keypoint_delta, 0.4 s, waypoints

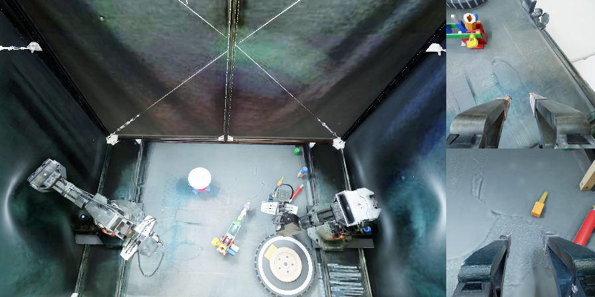R 265 1176 340, 7 57 82, 100 1 -9, 34. L -223 1016 96, 46 84 -27, -53 1 -85, 22. Camera 1238, 2 90 44, 100 -2 0

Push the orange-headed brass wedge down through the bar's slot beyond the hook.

R481507558587506493580503443 L500500500498500496502500504
